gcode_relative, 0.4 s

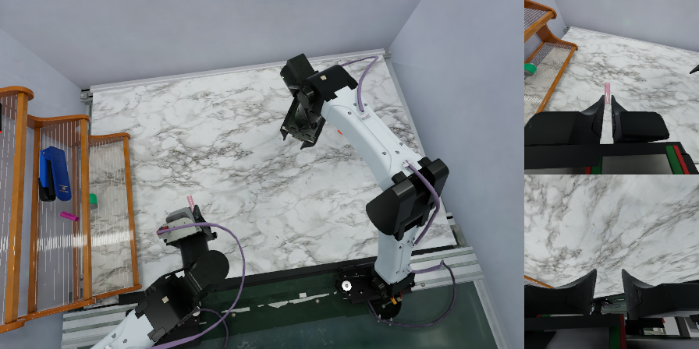R 410 -133 129, 14 1 -99, -56 -82 -9, 51. L 255 157 171, 96 16 -22, 18 -98 7, 11. Camera 149 -1 766, 27 -4 -96, -16 -99 0

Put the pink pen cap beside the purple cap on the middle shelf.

T1 G91 G1 X20.7 Y-40.1 Z-5.6 A-0.6 B-1.2 C-4.4 S52.2
T2 G91 G1 X6.2 Y44.1 Z11.9 A-0.7 B-0.8 C7.8 S0.0
